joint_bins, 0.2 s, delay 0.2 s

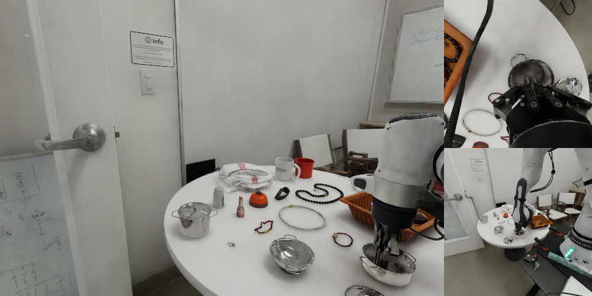R joints 10 35 0 -144 4 180 -9, 419 71 18, 0 0 -100, -28 96 0, 7. Camera 430 639 403, 61 -75 -25, -78 -63 1

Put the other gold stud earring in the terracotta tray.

129 113 127 122 128 119 128 1
